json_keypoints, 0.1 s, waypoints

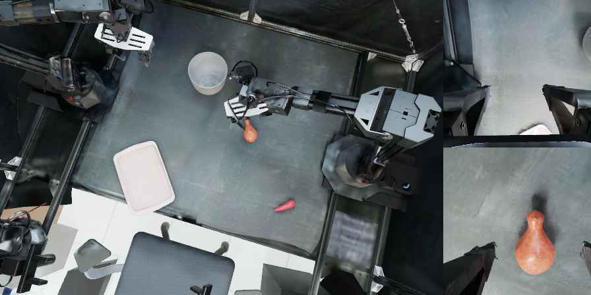R 51 -91 72, -1 1 -100, 47 -88 -1, 66. L 95 281 166, 1 -4 -100, 2 -100 4, 66. Camera -234 -83 960, 18 5 -98, 28 -96 0
{"right": {"points": [51.8, -92.0, 191.7, 30.6, -53.5, 72.1, 70.8, -129.1, 71.3]}, "left": {"points": [93.7, 286.0, 286.3, 95.7, 238.1, 168.1, 93.6, 324.0, 164.6]}}

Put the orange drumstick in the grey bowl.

{"right": {"points": [51.1, -92.5, 171.7, 34.4, -60.2, 52.1, 67.0, -122.4, 51.3]}, "left": {"points": [93.1, 286.4, 286.8, 95.2, 238.7, 168.6, 93.0, 324.6, 165.2]}}
